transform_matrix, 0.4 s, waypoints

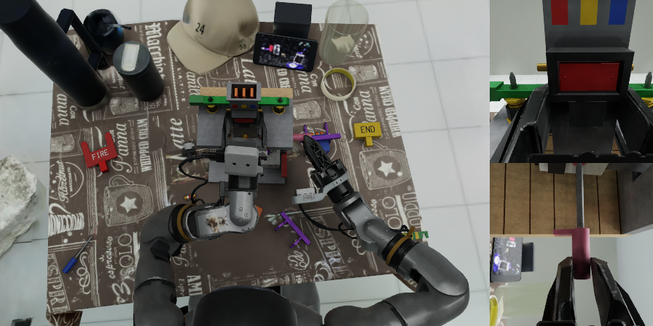R 350 -106 162, 83 53 14, -16 -2 99, 14. L 359 15 282, 99 -2 14, -2 -100 0, 44. Camera 103 1 873, 27 2 -96, 1 -100 -2
right matrix: -0.528 -0.158 0.834 0.350 0.847 -0.020 0.532 -0.106 -0.068 0.987 0.144 0.162; gripper: 0.014
left matrix: -0.139 -0.017 0.990 0.359 0.005 -1.000 -0.017 0.015 0.990 0.003 0.139 0.282; gripper: 0.044

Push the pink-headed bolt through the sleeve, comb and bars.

right matrix: -0.522 -0.134 0.842 0.352 0.850 0.002 0.527 -0.101 -0.072 0.991 0.113 0.165; gripper: 0.000
left matrix: -0.116 -0.019 0.993 0.359 -0.009 -1.000 -0.020 0.014 0.993 -0.011 0.116 0.275; gripper: 0.000
